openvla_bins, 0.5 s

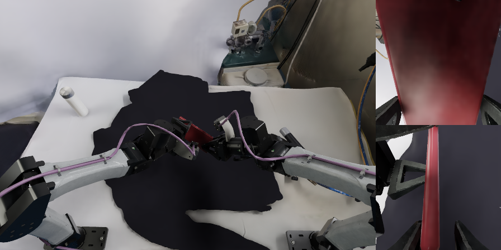R 70 71 710, -79 2 61, 58 -29 76, 29. L -8 23 733, 57 -30 76, -27 81 52, 72. Camera 816, -1 -50 -86

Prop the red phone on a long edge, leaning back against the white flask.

128 128 127 128 127 128 58 128 128 128 128 128 128 86
